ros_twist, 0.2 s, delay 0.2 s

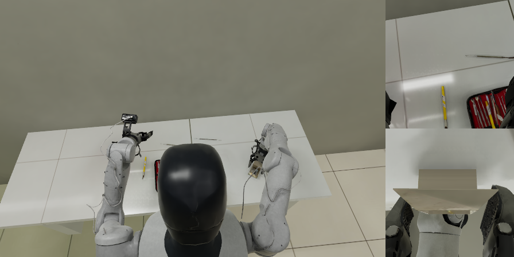R 395 -386 27, -44 31 -84, -58 -81 0, 74. L 556 231 280, 81 -14 -57, -18 -98 -1, 120. Camera -101 -14 1234, 56 -2 -83, -9 -100 -3

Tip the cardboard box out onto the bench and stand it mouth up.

right_twist: {linear: {x: 0.000, y: 0.000, z: 0.000}, angular: {x: 0.00, y: 0.00, z: 0.00}}
right_gripper: {position: 0.068}
left_twist: {linear: {x: 0.000, y: 0.000, z: 0.000}, angular: {x: 0.00, y: 0.00, z: 0.00}}
left_gripper: {position: 0.120}
